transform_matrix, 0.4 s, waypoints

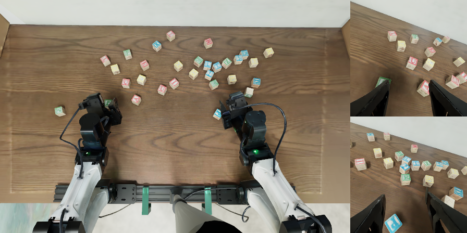R 326 -183 149, 88 23 -41, 32 -94 15, 50. L 321 251 136, 91 -1 -41, 12 -95 30, 50. Camera 29 18 909, 30 -1 -95, 1 -100 1
right matrix: 0.348 0.317 0.882 0.326 0.261 -0.937 0.234 -0.183 0.901 0.149 -0.408 0.149; gripper: 0.050
left matrix: 0.396 0.123 0.910 0.321 0.322 -0.947 -0.013 0.251 0.860 0.298 -0.415 0.136; gripper: 0.050

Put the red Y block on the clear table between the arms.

right matrix: 0.464 0.582 0.667 0.475 0.492 -0.796 0.353 -0.124 0.737 0.164 -0.656 0.133
left matrix: 0.546 0.406 0.733 0.472 0.430 -0.887 0.171 0.296 0.719 0.221 -0.659 0.126
